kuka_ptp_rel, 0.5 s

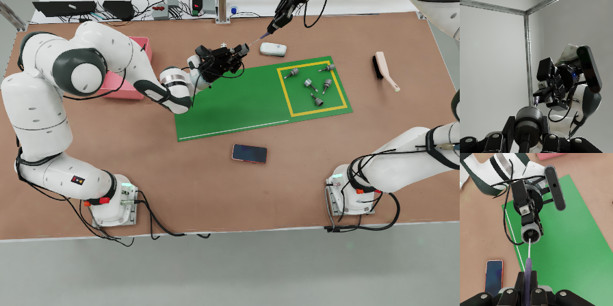R joints 37 -6 -7 -106 28 106 -53, 428 -141 456, -12 47 -88, 96 -18 -23, 10. L joints -23 35 -18 -120 -136 78 77, 424 -47 365, 8 -78 62, -5 62 79, 32. Camera -174 26 1018, 31 -2 -95, -4 -100 1

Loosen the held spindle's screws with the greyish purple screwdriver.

R: PTP_REL {A1 0.30, A2 0.75, A3 0.40, A4 -0.06, A5 -0.13, A6 1.18, A7 -0.94}
R: GRIP(0.3)
L: GRIP(0.0)
